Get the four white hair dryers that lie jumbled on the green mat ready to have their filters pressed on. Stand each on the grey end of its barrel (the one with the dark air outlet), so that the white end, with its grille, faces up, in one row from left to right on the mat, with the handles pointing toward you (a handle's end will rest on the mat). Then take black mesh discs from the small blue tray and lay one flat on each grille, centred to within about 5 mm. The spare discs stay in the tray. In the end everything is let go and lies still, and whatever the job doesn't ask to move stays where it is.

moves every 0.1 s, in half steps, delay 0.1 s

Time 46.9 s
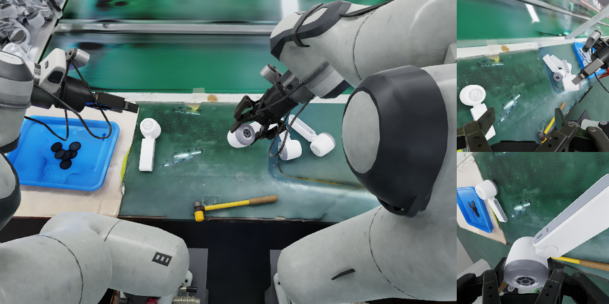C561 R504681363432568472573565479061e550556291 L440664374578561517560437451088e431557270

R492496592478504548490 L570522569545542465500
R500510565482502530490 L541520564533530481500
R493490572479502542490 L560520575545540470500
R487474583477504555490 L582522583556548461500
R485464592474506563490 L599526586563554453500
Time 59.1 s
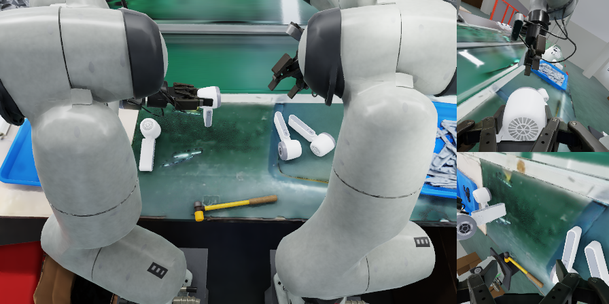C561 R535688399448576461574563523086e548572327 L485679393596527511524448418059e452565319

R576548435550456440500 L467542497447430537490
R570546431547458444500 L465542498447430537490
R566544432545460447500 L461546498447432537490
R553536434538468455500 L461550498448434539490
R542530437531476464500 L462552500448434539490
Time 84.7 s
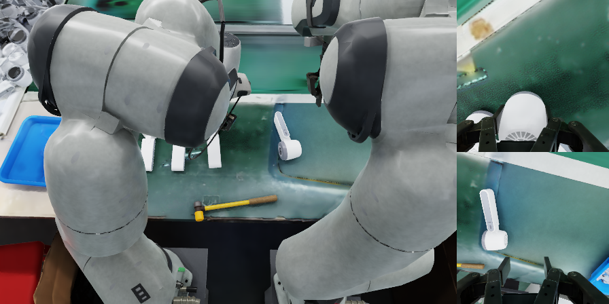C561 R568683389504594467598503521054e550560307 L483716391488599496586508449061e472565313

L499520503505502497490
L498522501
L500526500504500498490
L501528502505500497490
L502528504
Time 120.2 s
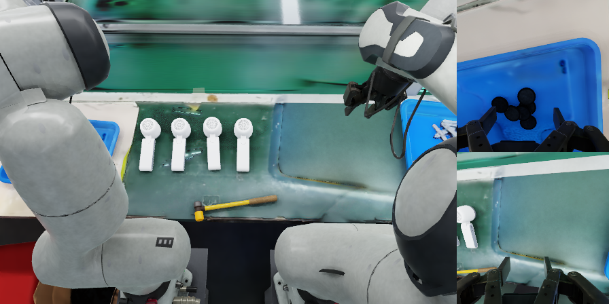C561 R579669370482598500598518499054e556555264 L373708379498600490596499471084e436565318

hold
hold
hold
hold
hold
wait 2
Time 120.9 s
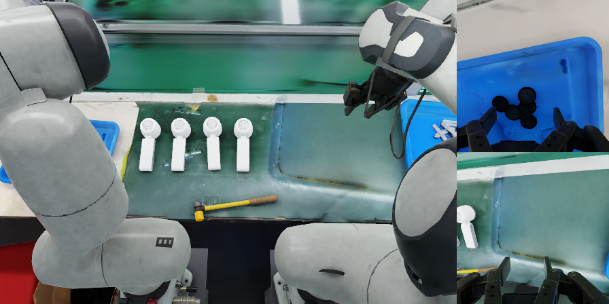C561 R579669370482598500598518499054e556555264 L373708379498599490596499471084e436565318

L500520500500498500466
L500540500500500500466
L500546500500500500466
L498554501501500502482
L497556504
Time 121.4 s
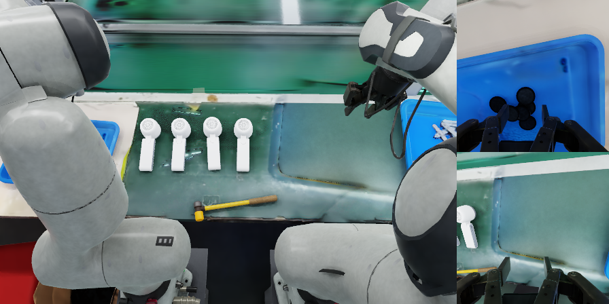C561 R579669370482598500598518499054e556555264 L373711378498599488596499471051e436566320

L497552506
L497544508
L497536508
L497532511
L497530511
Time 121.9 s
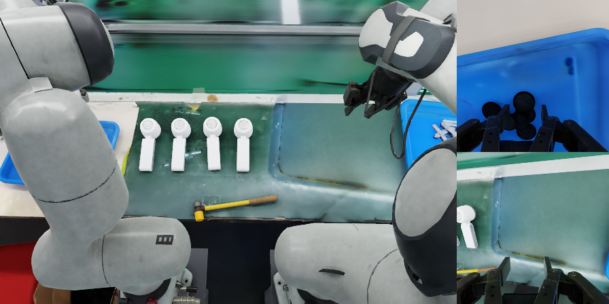C561 R579669370482598500598518499054e556555264 L373718378497599487596499471050e435569324

L497526511
L497524511
L494522510
L494520510
L494520510
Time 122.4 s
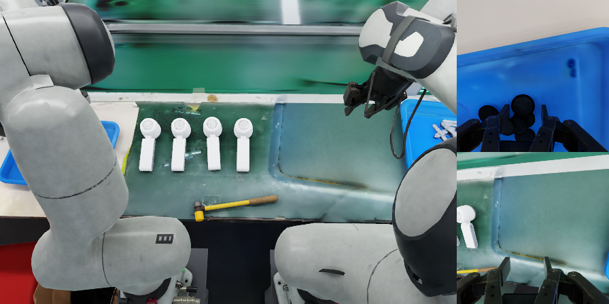C561 R579669370482598500598518499054e556555264 L373720378497599487596499472050e435570326

L496518509
L497518511
L497516511
L497514511
L497514511
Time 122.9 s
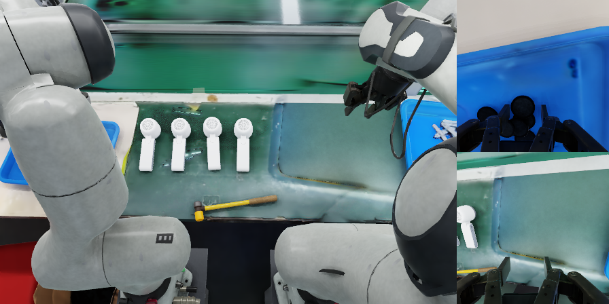C561 R579669370482598500598518499054e556555264 L373721378497599487596499472050e435571327

L496512509
L495512507
L496508505
L497504504
L499504503
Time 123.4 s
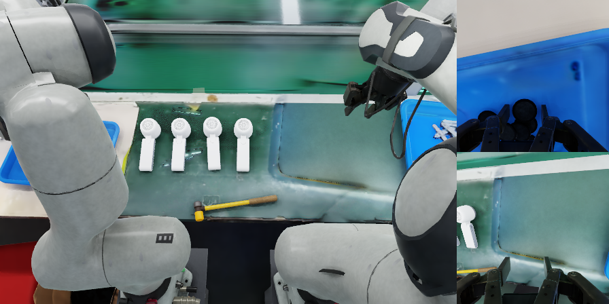C561 R579669370482598500598518499054e556555264 L372722379497599490596499471051e434572328

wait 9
L502500499
L500498500
hold
hold
hold
hold
L502498499500500500460
L502498499500500500460
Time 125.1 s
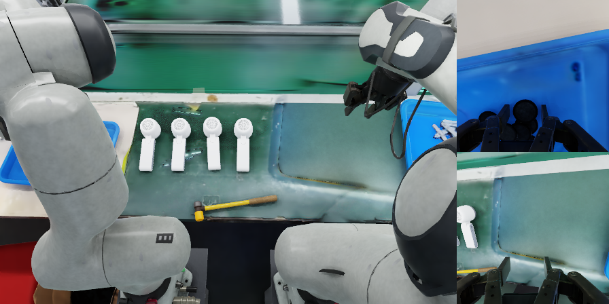C561 R579669370482598500598518499054e556555264 L372722379498599490596499471051e434572328

L502498499500500500460
L502500495498498501465
L502500495498498501465
L502500495498498501465
L502500495
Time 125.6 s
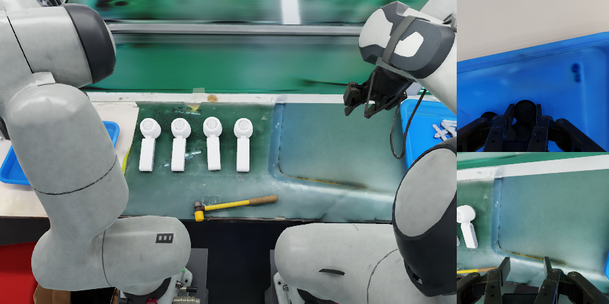C561 R579669370482598500598518499054e556555264 L372722380497600490596500471036e434572328

L502500495
L502500495
L502500495
L502500495
L502500495
L502500495
L502500495
L502480495
L502458495
L514420497500500500490
L529386499502502499490
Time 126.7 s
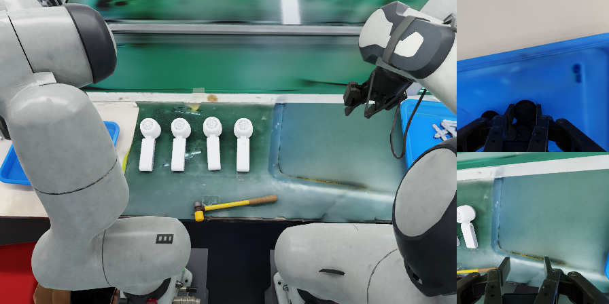C561 R579669370482598500598518499054e556555264 L372721379497599490596500472036e435571326

L582370509511502494490
L632368514519502492490
L676384509527502490490
L700400501530504489490
L706420500536504490490
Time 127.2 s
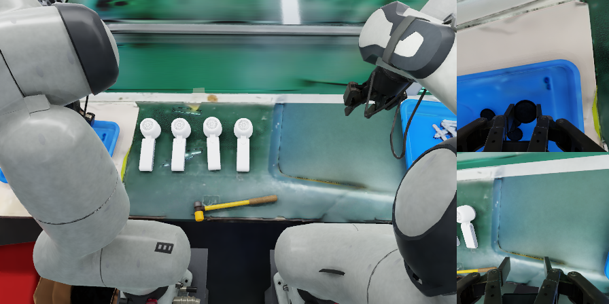C561 R579669370482598500598518499054e556555264 L387706385496600496596503473036e440563314

L705432503538504491490
L692450503537504492490
L679464505532506492490
L644480503524506494490
L617492504516504496490
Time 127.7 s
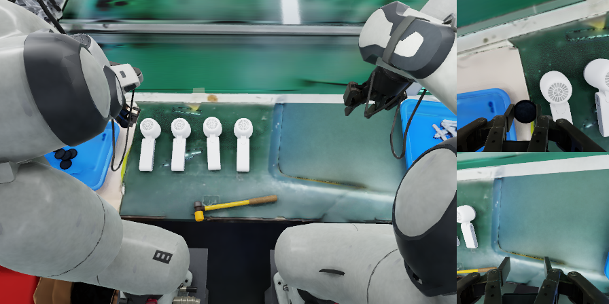C561 R579669370482598500598518499054e556555264 L424701388500599516596505473036e443556296

L573490502512502498490
L539484502508502498490
L516480501506502499490
L507478501
L505478502
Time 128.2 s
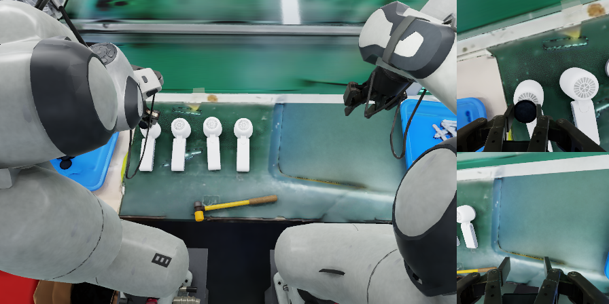C561 R579669370482598500598518499054e556555264 L432703388500598519596505473036e445556296

L505478502506502499490
L506480499
L507480496
L506482495
L503486494
L502492495
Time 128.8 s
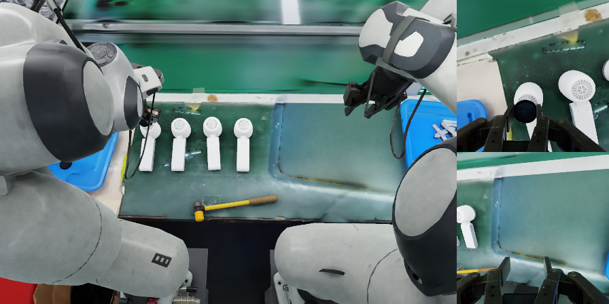C561 R579669370482598500598518499054e556555264 L433700389501598521596505472036e444556294

L497498495
L496504497
L497506499
L498504501
L499504503
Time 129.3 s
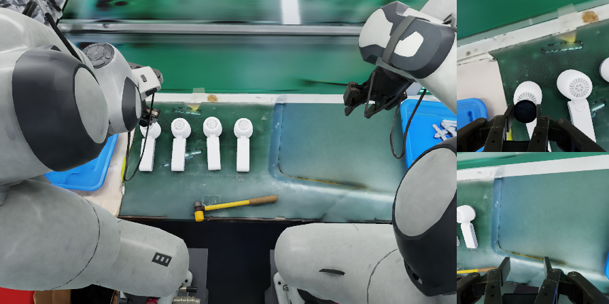C561 R579669370482598500598518499054e556555264 L433699388501598522596505472036e444555292

L498504501
L498504501
L496504502
L497504504
L497504504
L497502504
L497514508498500501490
L497524511
L497530511496500502490
L499534514
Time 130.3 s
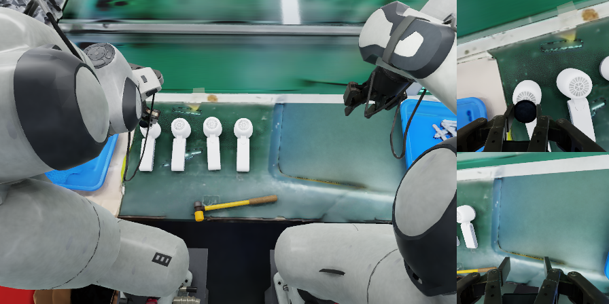C561 R579669370482598500598518499054e556555264 L433700388501598521596505472036e444555292

L499534516
L501532520500502500490
L504526520
L504524520
L504524520502500499490
